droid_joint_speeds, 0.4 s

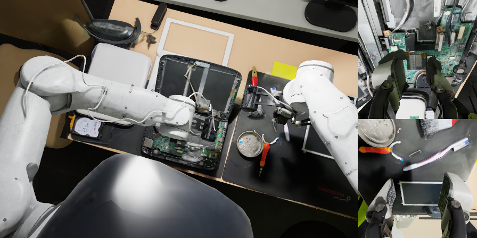R joints 16 -56 -27 -80 -16 -51 59, 473 -203 172, 0 0 -100, 99 17 0, 60. L joints 20 -68 6 -97 29 -1 -76, 309 51 57, 0 0 -100, -98 -18 0, 25. Camera 190 -8 1045, 16 7 -99, 41 -91 0

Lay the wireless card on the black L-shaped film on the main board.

[0.00, 0.00, 0.00, 0.00, 0.00, 0.00, 0.00, 0.50, -0.11, -0.07, 0.20, 0.08, -0.08, 0.03, 0.17, 0.88]
